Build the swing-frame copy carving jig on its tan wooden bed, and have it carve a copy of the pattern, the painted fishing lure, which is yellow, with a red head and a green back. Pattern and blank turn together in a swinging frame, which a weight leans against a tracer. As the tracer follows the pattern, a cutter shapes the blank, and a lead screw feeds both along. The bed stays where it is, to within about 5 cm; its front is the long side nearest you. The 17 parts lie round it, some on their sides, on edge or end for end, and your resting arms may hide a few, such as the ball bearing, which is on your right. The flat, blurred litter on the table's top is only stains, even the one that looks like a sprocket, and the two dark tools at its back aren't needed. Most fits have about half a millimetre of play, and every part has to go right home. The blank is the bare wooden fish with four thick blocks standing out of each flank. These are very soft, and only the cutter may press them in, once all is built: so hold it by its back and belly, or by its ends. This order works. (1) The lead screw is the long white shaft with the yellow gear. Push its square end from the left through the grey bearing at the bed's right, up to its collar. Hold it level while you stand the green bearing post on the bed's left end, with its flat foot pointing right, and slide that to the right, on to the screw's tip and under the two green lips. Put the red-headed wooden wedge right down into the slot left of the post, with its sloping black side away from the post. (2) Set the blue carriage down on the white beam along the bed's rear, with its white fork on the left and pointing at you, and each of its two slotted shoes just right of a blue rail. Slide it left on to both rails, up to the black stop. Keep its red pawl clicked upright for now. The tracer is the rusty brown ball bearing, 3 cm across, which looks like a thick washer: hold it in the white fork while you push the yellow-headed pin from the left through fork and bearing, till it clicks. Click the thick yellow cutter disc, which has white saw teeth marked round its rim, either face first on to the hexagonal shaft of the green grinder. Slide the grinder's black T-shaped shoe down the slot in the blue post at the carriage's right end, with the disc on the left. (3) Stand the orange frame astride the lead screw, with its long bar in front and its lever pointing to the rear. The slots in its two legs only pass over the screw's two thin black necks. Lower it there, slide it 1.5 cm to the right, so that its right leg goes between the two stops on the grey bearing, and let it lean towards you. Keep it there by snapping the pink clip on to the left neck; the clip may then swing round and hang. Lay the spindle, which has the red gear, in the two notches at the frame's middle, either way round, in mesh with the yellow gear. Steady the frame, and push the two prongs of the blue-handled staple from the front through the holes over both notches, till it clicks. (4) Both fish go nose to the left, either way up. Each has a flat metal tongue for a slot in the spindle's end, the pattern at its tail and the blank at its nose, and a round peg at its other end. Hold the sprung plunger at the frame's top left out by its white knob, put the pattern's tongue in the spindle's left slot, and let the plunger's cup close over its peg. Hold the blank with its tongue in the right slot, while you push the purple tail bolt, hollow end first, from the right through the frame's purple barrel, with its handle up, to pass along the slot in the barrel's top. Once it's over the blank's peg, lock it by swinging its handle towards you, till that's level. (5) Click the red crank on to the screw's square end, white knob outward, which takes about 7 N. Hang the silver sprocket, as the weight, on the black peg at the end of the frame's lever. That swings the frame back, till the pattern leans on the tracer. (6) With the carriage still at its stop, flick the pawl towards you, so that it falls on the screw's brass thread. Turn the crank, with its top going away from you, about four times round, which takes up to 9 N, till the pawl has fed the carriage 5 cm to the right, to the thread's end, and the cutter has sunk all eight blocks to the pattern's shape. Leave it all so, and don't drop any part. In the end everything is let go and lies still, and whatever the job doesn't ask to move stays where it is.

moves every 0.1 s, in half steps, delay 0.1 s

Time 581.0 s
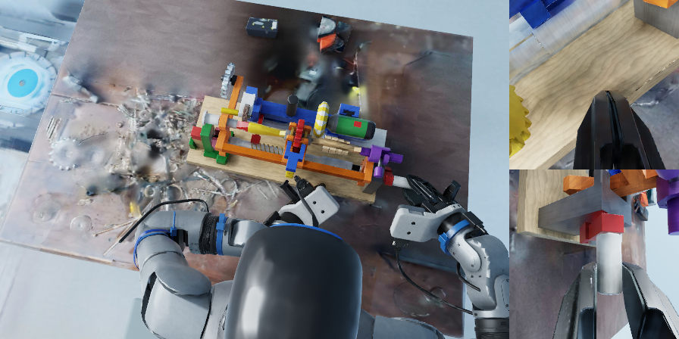C572 R565691307461551576510420559017e584671226 L532708309554542573567530433000e464686282

R503482532 L487554466483510519500
R505488534 L487554466483510519500
R505494534502500502490 L487554466483510519500
R505502534 L487554466483510519500
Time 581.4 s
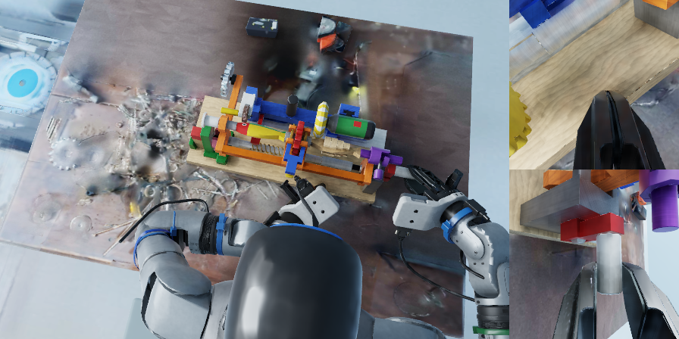C572 R565690311461552576510421560017e585671231 L532708309554543573567530433000e464686282

R505510532500500500490 L487554466483510519500
R505518530 L487554466483510519500
R504524526498500500490 L487554466485510519500
R503532522 L487554466483510519500
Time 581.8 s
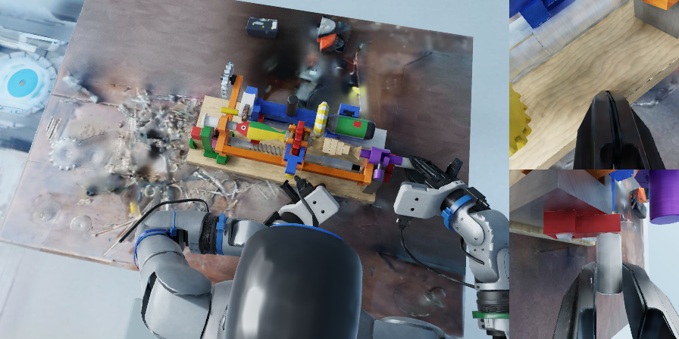C572 R566691315460553575510421560017e586672236 L532708309554543573567530433000e464686282

R500536516 L487554468485508519500
R499540508498498498490 L487554466483510519500
R496542503 L487554466485510519500
R493544497496496499490 L487554466483510519500
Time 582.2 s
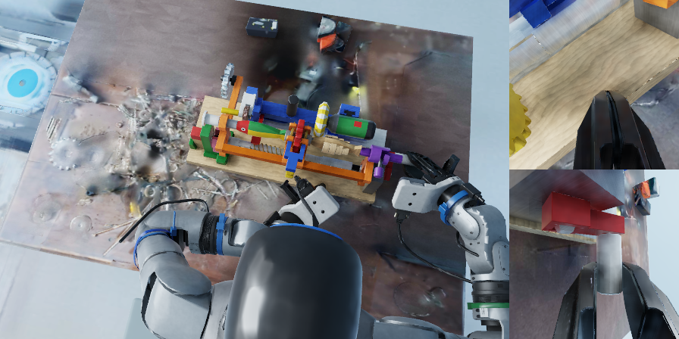C572 R567696318460552576511421560017e585674238 L532708309554543573568530433000e464686282

R491546491494496499490 L487554468483510519500
R488542486494496499490 L487554466483510519500
R487542480494496499490 L487554466483510519500
R484542472494494499490 L487554466485510519500
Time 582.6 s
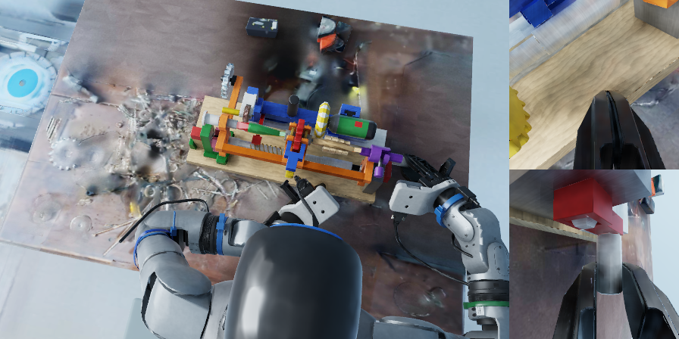C572 R567700318461550577511420558017e584675238 L532708309554543573568530433000e464686282

R481540467494492501490 L487554466485510519500
R478538459492492501490 L487554468485510519500
R474538451490490500490 L487554466483510519500
R471534446488488498490 L487554466483508519500
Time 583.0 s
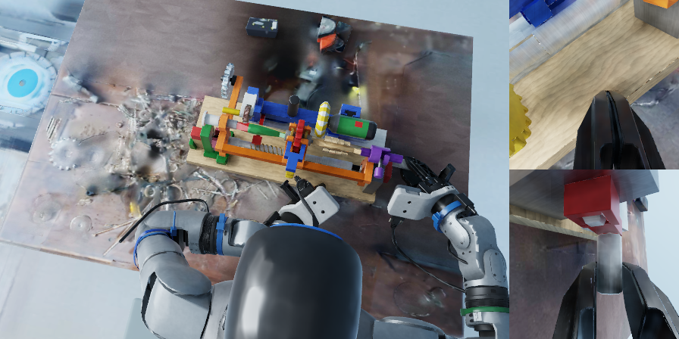C572 R568700317463546581514417553017e583676236 L532708309554542573567530433000e464686282

R467528442488486498490 L487554468483508519500
R465514445490486500490 L486554472485508519500
R472484466502490502490 L486554472485508519500
R476472477506492501490 L486554472485508519500
